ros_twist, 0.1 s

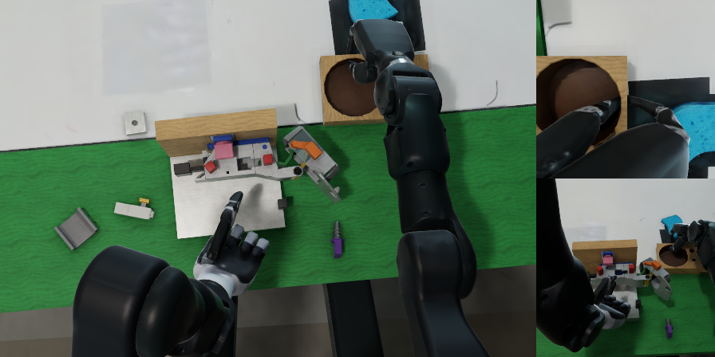R 652 -129 18, -1 25 -97, 100 0 -1, 6, tips 7 101 170, 9 128 182, -6 94 121, -25 98 124, -43 98 120. L 420 59 154, 96 -30 0, 1 3 -100, 21, tips 5 116 163, 5 163 167, 14 113 108, 34 116 106, 51 119 104. Camera 306 23 1218, 13 -1 -99, -5 -100 0

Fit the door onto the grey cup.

right_twist: {linear: {x: 0.002, y: -0.001, z: 0.038}, angular: {x: 0.00, y: 0.00, z: 0.00}}
right_gripper: {position: 0.000}
right_thumb: {thumb_x: 0.000, thumb_y: 0.000, thumb_z: 0.000}
right_index: {index_x: 0.000, index_y: 0.000, index_z: 0.000}
right_middle: {middle_x: 0.000, middle_y: 0.000, middle_z: 0.000}
right_ring: {ring_x: 0.000, ring_y: 0.000, ring_z: 0.000}
right_little: {little_x: 0.000, little_y: 0.000, little_z: 0.000}
left_twist: {linear: {x: 0.000, y: 0.000, z: 0.000}, angular: {x: 0.00, y: 0.00, z: 0.00}}
left_gripper: {position: 0.020}
left_thumb: {thumb_x: 0.000, thumb_y: 0.000, thumb_z: 0.000}
left_index: {index_x: 0.000, index_y: 0.000, index_z: 0.000}
left_middle: {middle_x: 0.000, middle_y: 0.000, middle_z: 0.000}
left_ring: {ring_x: 0.000, ring_y: 0.000, ring_z: 0.000}
left_little: {little_x: 0.000, little_y: 0.000, little_z: 0.000}
